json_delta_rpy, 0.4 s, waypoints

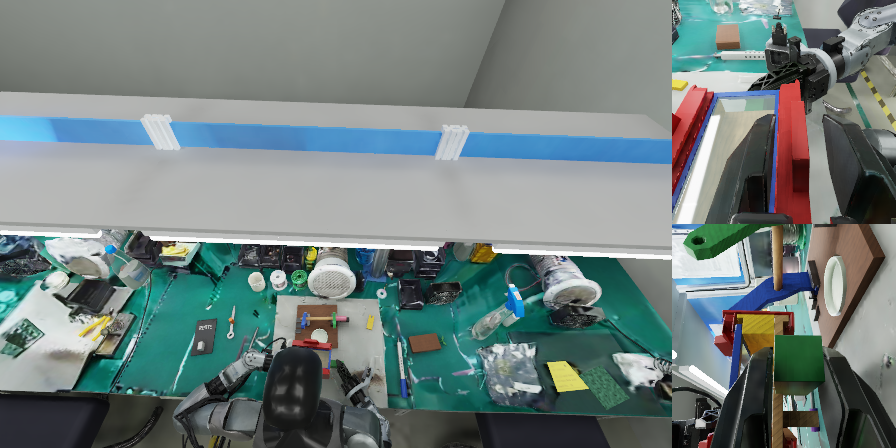R 184 -78 73, 80 60 -8, -10 0 -100, 21. L 143 21 146, -3 -97 -25, -100 3 2, 27. Camera -48 -66 1090, 64 3 -76, 7 -100 2

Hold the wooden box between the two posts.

{"right": {"position": {"x": 1.0, "y": 0.1, "z": 6.9}, "rotation": {"roll": 1.3, "pitch": -1.5, "yaw": 0.0}, "grip": 0.00}, "left": {"position": {"x": 1.4, "y": 8.8, "z": 4.5}, "rotation": {"roll": -0.3, "pitch": -0.3, "yaw": 0.2}, "grip": 0.52}}
